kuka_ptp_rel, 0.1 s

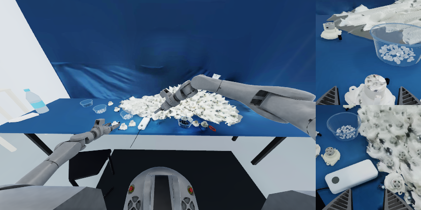R joints 7 -43 -77 -99 88 -54 -8, 487 35 170, 43 51 -74, 77 -64 0, 43. L joints 77 44 -2 -84 -39 14 -14, 503 445 3, 90 -12 -43, -13 -99 0, 83. Base. Camera -120 23 589, 86 1 -51, 2 -100 0

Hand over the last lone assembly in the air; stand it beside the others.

R: GRIP(45.4)
L: PTP_REL {A1 0.02, A2 0.07, A3 -0.05, A4 -0.40, A5 0.00, A6 0.42, A7 0.10}
L: GRIP(83.4)
